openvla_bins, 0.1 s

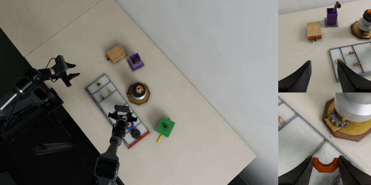R -85 109 1347, 10 -42 90, 98 17 -3, 44. L -341 -118 1207, 66 -20 72, 45 88 -17, 45. Camera 1387, 0 -20 -98

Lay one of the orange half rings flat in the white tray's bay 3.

128 128 130 128 128 128 98 128 128 128 128 128 128 116
